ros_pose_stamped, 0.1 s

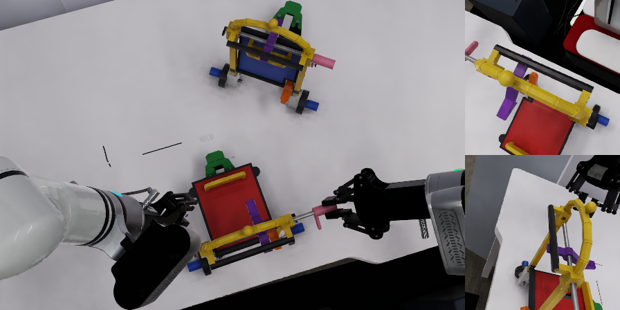R 254 -118 207, 24 73 -64, 92 5 39, 12. L 286 96 214, -1 -33 -94, -52 81 -28, 21. Camera 163 50 978, 25 -7 -97, -27 -96 0
right_pose: {position: {x: 0.2539, y: -0.1185, z: 0.2073}, orientation: {x: -0.567, y: -0.707, z: -0.395, w: 0.150}}
right_gripper: {position: 0.0123}
left_pose: {position: {x: 0.2859, y: 0.0964, z: 0.2140}, orientation: {x: 0.268, y: -0.949, z: 0.160, w: 0.052}}
left_gripper: {position: 0.0207}

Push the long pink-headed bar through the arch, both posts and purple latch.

right_pose: {position: {x: 0.2540, y: -0.1186, z: 0.2074}, orientation: {x: -0.567, y: -0.707, z: -0.395, w: 0.150}}
right_gripper: {position: 0.0000}
left_pose: {position: {x: 0.2741, y: 0.1294, z: 0.1961}, orientation: {x: 0.395, y: -0.878, z: 0.254, w: 0.090}}
left_gripper: {position: 0.0210}
